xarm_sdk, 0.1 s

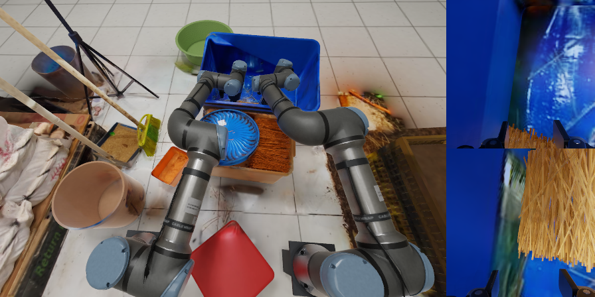R 793 -175 80, -36 26 -90, 93 3 -37, 63. L 810 15 72, -16 12 -98, 99 7 -16, 49. Camera 71 -3 1015, 44 5 -89, 6 -100 -3
right.set_servo_cartesian([792.8, -174.6, 80.3, -157.8, -14.5, 85.7])
right.set_gripper_position(616)
left.set_servo_cartesian([809.5, 15.3, 71.7, -171.0, -7.2, 92.7])
left.set_gripper_position(480)

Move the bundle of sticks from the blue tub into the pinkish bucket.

right.set_servo_cartesian([791.8, -174.6, 75.5, -157.8, -14.5, 85.8])
right.set_gripper_position(618)
left.set_servo_cartesian([810.6, 14.2, 68.7, -171.2, -7.1, 92.7])
left.set_gripper_position(476)
